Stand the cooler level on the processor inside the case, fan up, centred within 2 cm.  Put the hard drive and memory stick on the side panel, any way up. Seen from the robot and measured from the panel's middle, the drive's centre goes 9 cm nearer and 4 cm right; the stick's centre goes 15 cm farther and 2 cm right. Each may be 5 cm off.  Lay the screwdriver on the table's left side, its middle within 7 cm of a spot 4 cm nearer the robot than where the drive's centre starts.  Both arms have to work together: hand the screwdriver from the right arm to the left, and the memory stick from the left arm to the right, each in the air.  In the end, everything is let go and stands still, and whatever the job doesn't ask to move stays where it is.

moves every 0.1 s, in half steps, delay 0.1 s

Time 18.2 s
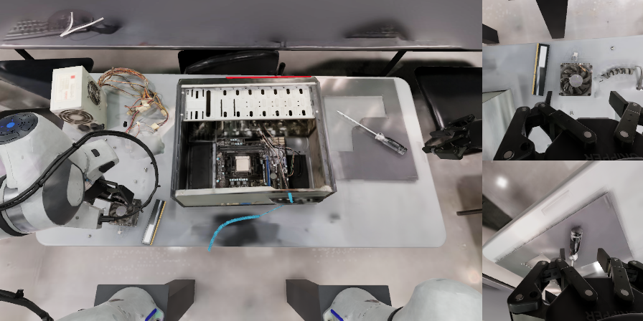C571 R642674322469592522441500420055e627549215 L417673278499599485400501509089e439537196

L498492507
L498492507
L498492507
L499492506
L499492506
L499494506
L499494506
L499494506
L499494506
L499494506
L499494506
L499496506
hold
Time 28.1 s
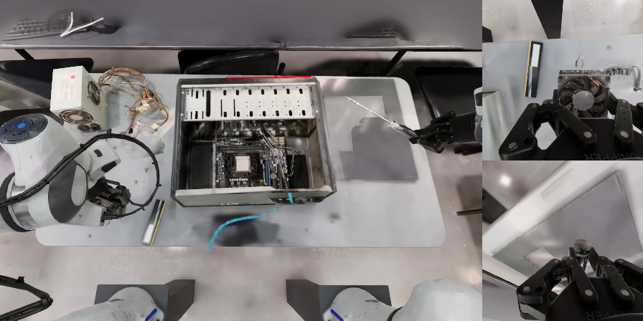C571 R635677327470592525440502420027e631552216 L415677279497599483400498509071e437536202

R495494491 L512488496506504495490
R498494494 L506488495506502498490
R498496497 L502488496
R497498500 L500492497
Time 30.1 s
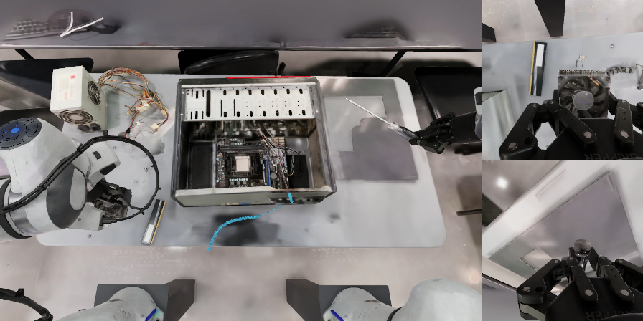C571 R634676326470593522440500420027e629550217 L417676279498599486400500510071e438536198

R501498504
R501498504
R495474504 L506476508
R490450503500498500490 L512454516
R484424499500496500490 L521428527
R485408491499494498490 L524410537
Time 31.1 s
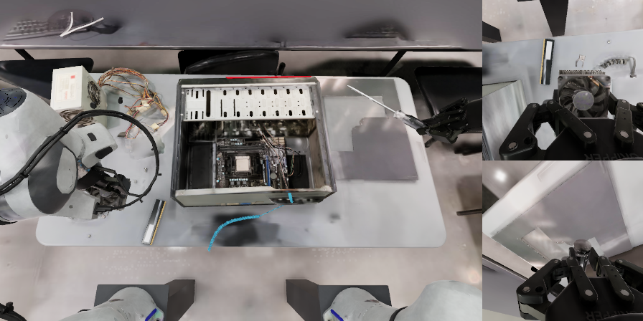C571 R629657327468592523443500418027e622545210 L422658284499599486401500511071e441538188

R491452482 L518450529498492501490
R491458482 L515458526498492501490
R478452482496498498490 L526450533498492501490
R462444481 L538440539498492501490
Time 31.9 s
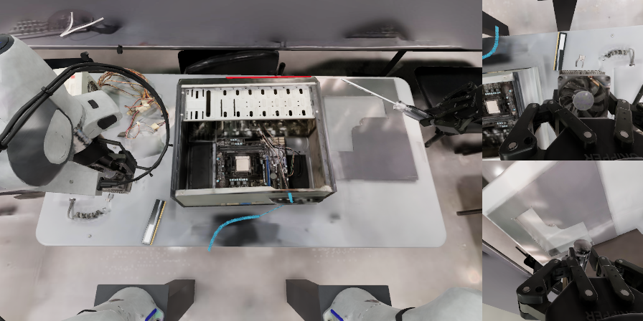C571 R616643325469593520449501414027e614541203 L433642291500599487400501509071e441539185

R414490471 L586478545497490502490
R416490474501502502490 L588490545496492501490
R443488479 L591502546496492501490
R471490482 L594508549493492501490
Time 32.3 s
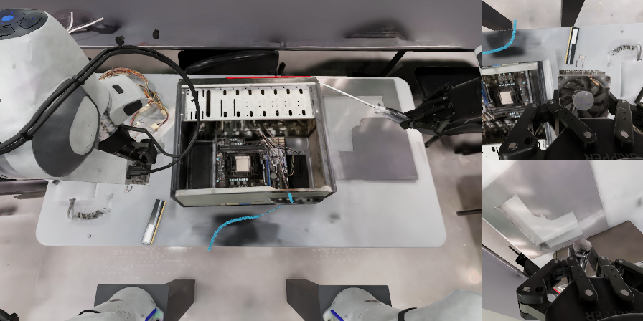C571 R603643323468593517451499413027e612541201 L446638294498599489400499508071e442539186

R495490486504506502490 L596512552492490499490
R506492488504506499490 L599514555493490498490
R506492488504506499490 L600514557493490498490
R504492489504506499490 L603514557493492498490
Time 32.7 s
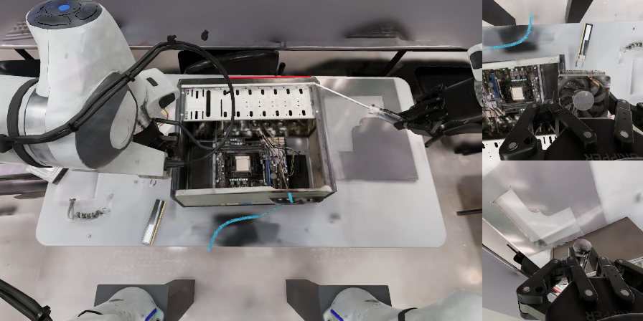C571 R602642323467593517451499413027e612541200 L458637297498599489400498506071e442538190

R503492488504506499490 L604516559495492496490
R503494488504506499490 L604516559495492496490
R503494488503506500490 L605516560495492496490
R503494488503506500490 L605516560495492496490
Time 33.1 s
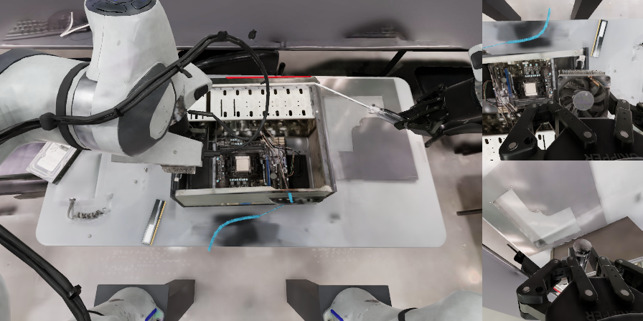C571 R602642323467593517451499413027e612541200 L472637300498599488400498505071e441537197

R504492489504506499490 L605516563495492496490
R504492489504506499490 L603516564496492498490
R504492489 L601518566497492500490
R503494488 L601520566497492500490
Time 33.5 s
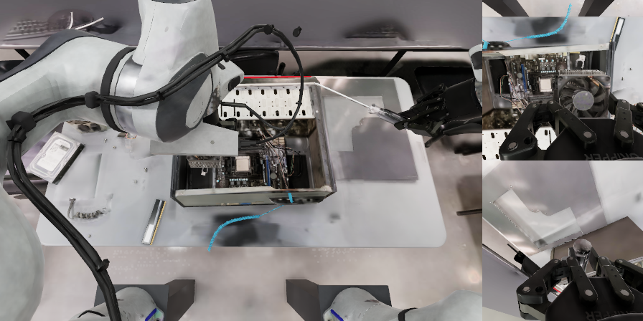C571 R602642323467593518450499413027e613541200 L486637303499599488400499503071e441536206

R503494488 L600532564496494498490
R501494489 L599544562496494498490
R503492490 L587566559496494498490
R502492493 L576586555496492495490
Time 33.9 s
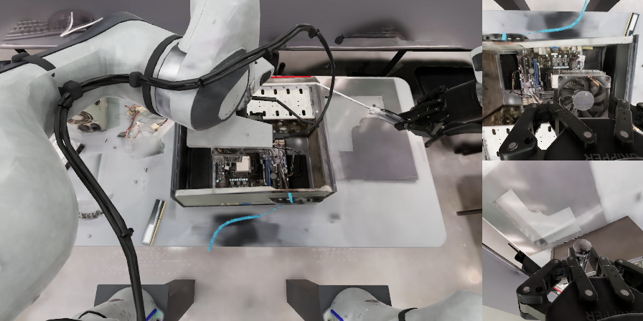C571 R602642322466592518450499414027e613541199 L498640306498599488400498502071e440536218

R504494492 L556602550496494495490
R504494492 L542610544496494495490
R504494492 L529612538496494495490
R505494494 L523614533498494497490
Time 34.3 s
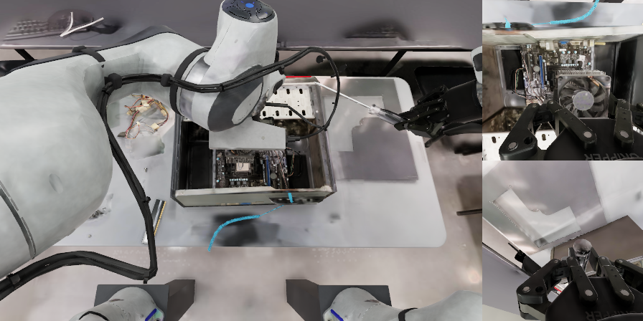C571 R602642322466592519450499414027e614541198 L503652309498599486400499501071e438539230

R505494494 L516618528498494497490
R502494493 L514620525499494498490
R502496493 L514620522500494497490
R504498495 L516618521500494497490
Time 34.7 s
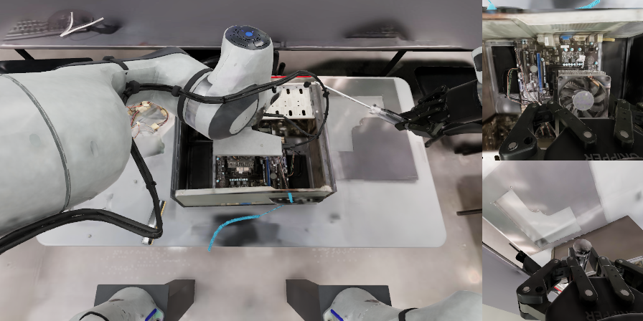C571 R602642322467592519449499414027e614542198 L503665310498599486400498501071e438542239

R504498495 L518594519
R504498495 L516586518
R504498495 L516578518
R504498495 L516574518
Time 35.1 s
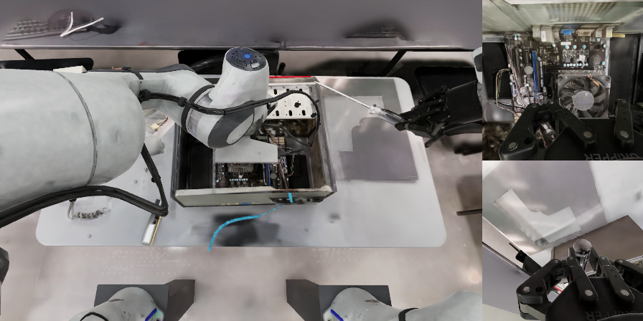C571 R602642322467592519449499414027e614542197 L503676311499599486400499501071e438545246

R504498495 L517564515
R502498496 L518562514
L517556512
L515550513
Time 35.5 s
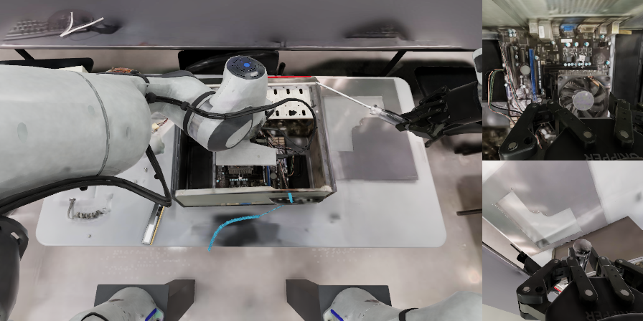C571 R602641321468593520448500414027e615542196 L503681311499599486400499501071e438547249

L515548513
L515548513
L517546512
L517548512
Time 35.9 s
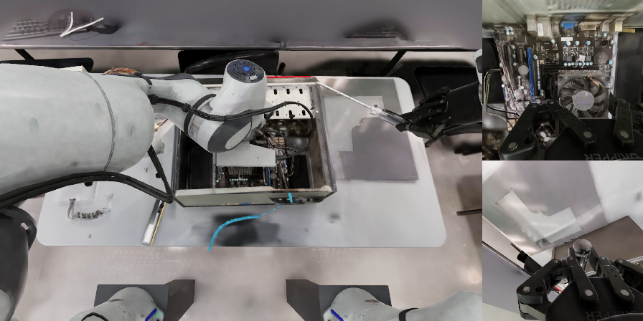C571 R602641321468592520448500414027e615542196 L503683311498599486400499501071e439548251

L517550512
L517548512
L516544511
L516538511
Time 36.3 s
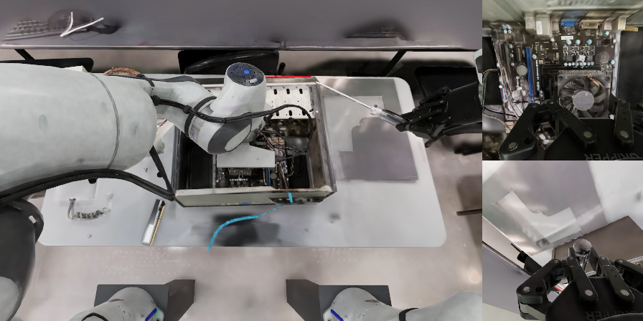C571 R602641321468593520448500414027e615542196 L503685311498599486400499501071e439549252

L516534511
L517532512
L517532512
L516530508
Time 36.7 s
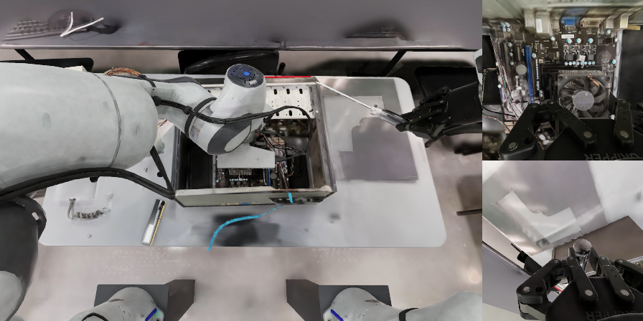C571 R602641321468593520448500414027e615542196 L503686312499599486400499500071e439549253

L515528506
L513524507
L513524507
L513522507
L513522507
L513522507
L513522507
L513522507
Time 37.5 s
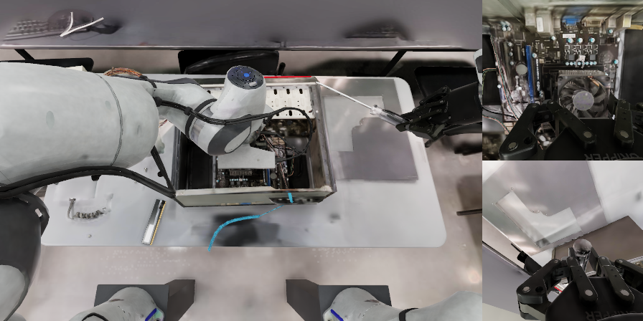C571 R602641321468593520448500414027e615542196 L504687312499599487400499500071e439550254

L513522507
L512516506
L509508505
L505504504
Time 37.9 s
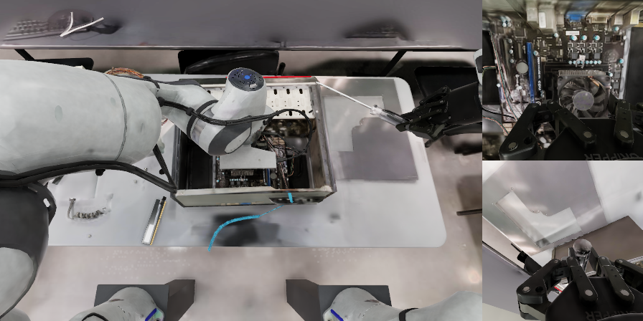C571 R602641321468593520448500414027e615542196 L505689313500599486400499499071e439551255

L503504500
L503504500
L503504500
L503504500
L503504500
L503504500
L503504500
L502504499
L502504499
L502504499
L502504499499500498518
L502504499499500498518
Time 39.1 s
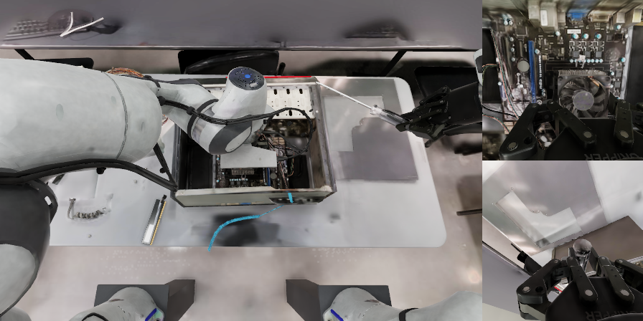C571 R602641321468593520448500414027e615542196 L505689313500599486400500498071e439551256

L502504499499500498518
L502504499499500498514
hold
hold
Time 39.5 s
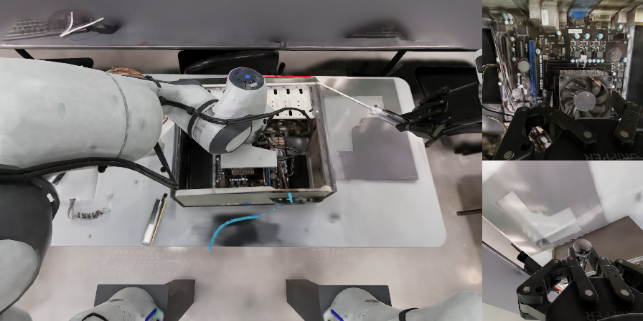C571 R602641321468593520448500414027e615542196 L505690313500599486400500498089e439552256

L497498500
L497496500
L496496498
L496496498
L496496498
L496496498
L496472498
L496448498
L494422499
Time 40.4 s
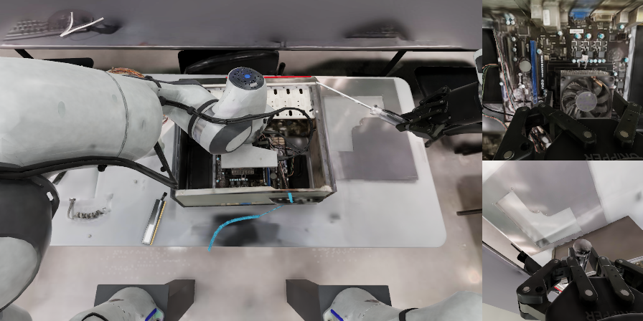C571 R602641321468593520448500414027e615542196 L506689313501599486400501498089e438551256

L491402495
L488390491
L487388487
R473498498500498500490 L486388485
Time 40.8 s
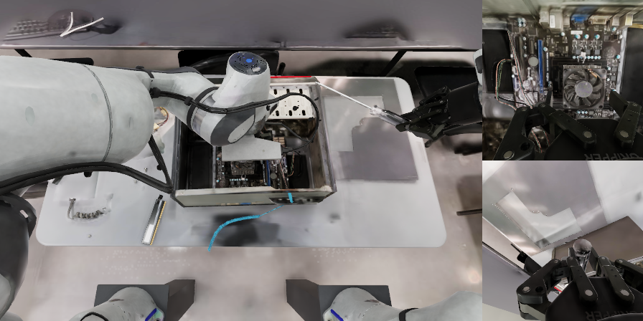C571 R602642321468593520448500414027e615542196 L507677315501599487400501498089e438548250

R445498494 L488392484
R421498490500496500490 L488394484
R409500487 L491396485
R408500485501496502490 L493396485496500501500
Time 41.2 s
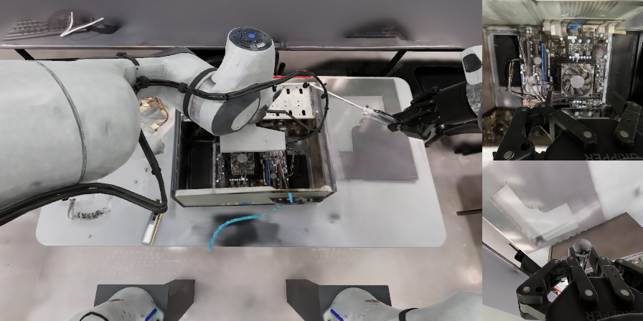C571 R593641321469593519449500414027e614542196 L506663315500599487400500498089e438543242

R411500483 L495394486494496499500
R411498483501496504490 L500394487489484496500
R410496481 L503394488485476491500
R407494481501496504490 L505402491481466489500
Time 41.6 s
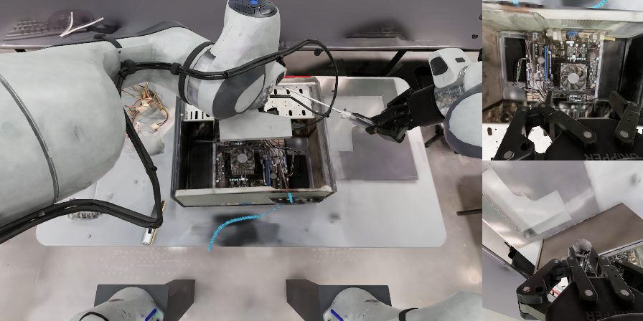C571 R581642319470594518451501413027e612541197 L506650314501599484400500492089e438541237

R405494482502496506490 L507410492480458490500
R404494481502496506490 L509422493479454489500
R404494481501496507490 L512430493476452488500
R404494481501498507490 L514436492476452488500
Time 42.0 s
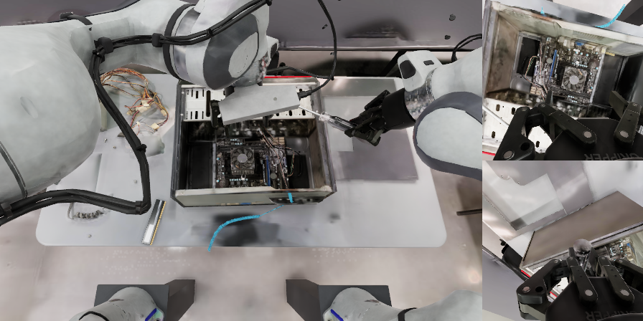C571 R567642318470594517453501412027e611540198 L507639315510597476405502470089e437540235

R405494482501498507490 L515440493476452488500
R405494482500498510490 L518444494477452487500
R405496482499498508490 L518446494476452486500
R404498484499498508490 L514450495478452484482
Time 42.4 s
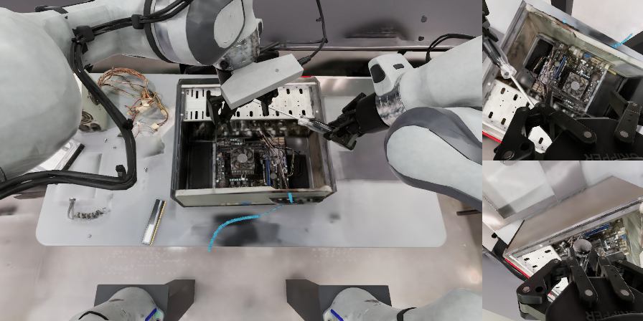C571 R554641315470594517455502411027e609540199 L509633316521593470415502448089e436540236

R405500485498500507490 L511452494478454484482
R405502488498500507490 L505458496478454484482
R406502487498500507490 L501462494481452485500
R407502488498498507490 L495472494482452483500
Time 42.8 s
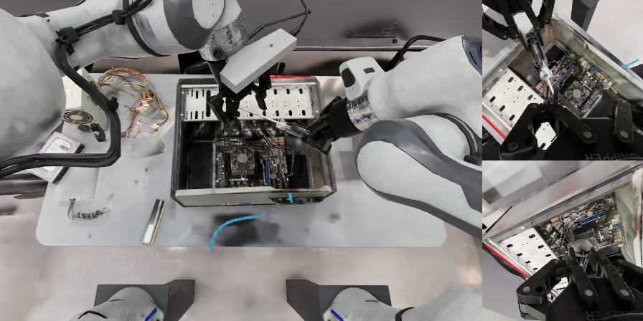C571 R540641313468593517457502410027e607539202 L510629318534588467430501429070e434540236

R409502490496498505490 L488484491484452482500
R407500491 L485506491487450483490
R409498494 L484522489488450481490
R433496501 L489518486493462488491
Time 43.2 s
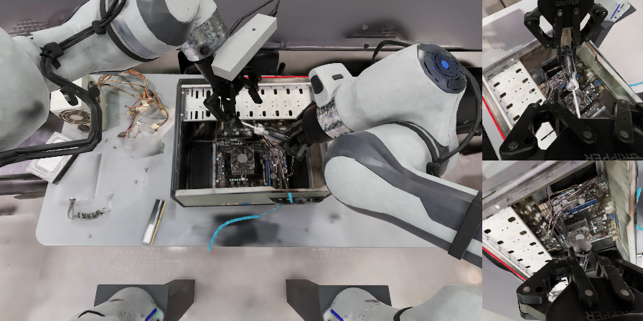C571 R527642310468593516459502409027e603537205 L509630319549581469448499415060e433539235

R459496506 L503524478497474492500
R482496509 L516522475501484494500
R492494509498502507490 L526522475502488496500
R493492508498502507490 L523514477502492496500
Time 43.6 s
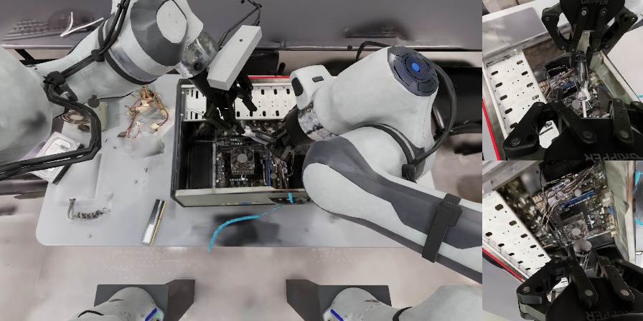C571 R522642310468593516458501409027e600537207 L509636318554579472456498410060e433539233

R495494506 L524510479502494496500
R496496505 L522506480502494496500
R498496504 L522506483502494496500
R498496504 L523506484502496496500
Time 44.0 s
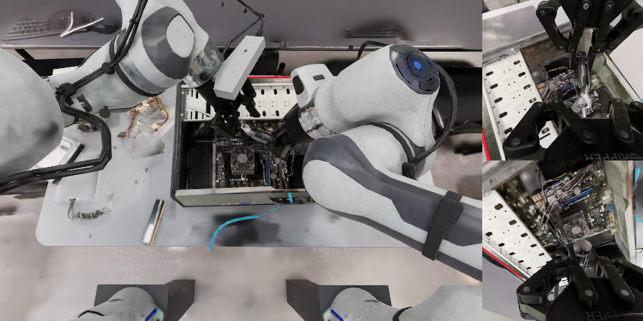C571 R522642311467593516457501410027e599537207 L511639317554579472457498410060e434539233

R498498504 L522506486502496496500
L523506487502496496500
L523508487501496494500
L521504488501496494500
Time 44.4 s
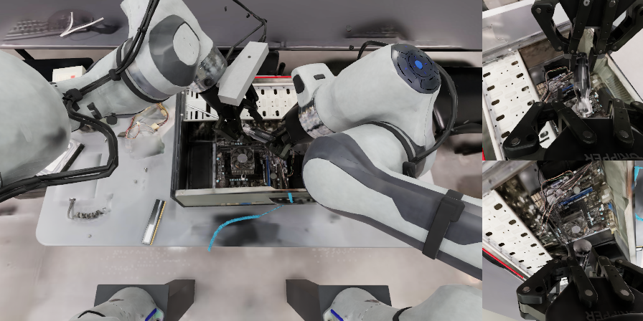C571 R522642311467593516457500410027e599537207 L512641315554580473457499410060e434539233

L518500491501496494500
L517498492501496494500
L516496495501496494500
L514494495501496494500
